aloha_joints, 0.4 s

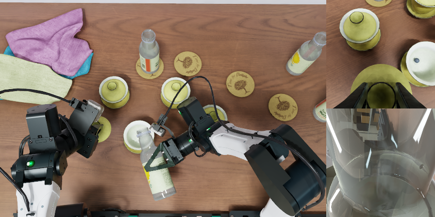R joints 37 106 43 1 -76 22, 153 63 97, -48 85 -22, 21 -14 -97, 60. L joints 7 51 38 -41 25 30, 246 210 162, 58 -35 -74, -52 -86 0, 27. Camera 23 45 913, 34 -2 -94, 0 -100 2
[0.115, 0.893, 0.668, -0.720, 0.440, 0.519, 0.30, 0.646, 1.850, 0.745, 0.018, -1.326, 0.380, 0.66]

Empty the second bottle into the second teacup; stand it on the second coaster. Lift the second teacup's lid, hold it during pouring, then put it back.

[0.115, 0.893, 0.668, -0.720, 0.440, 0.519, 0.16, 0.617, 1.881, 0.807, -0.124, -1.356, -0.164, 0.53]
